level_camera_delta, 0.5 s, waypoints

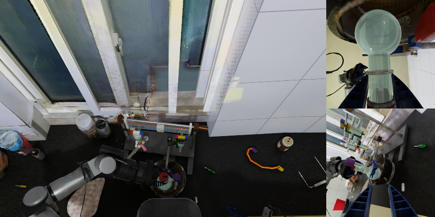R 258 1163 124, -67 19 72, 46 86 20, 26. L -13 1162 247, 86 50 -10, 13 -1 99, 34. Camera 1316, -1 89 45, 100 2 0

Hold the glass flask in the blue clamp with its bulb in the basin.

R500500500500500500501 L500514499500501500466
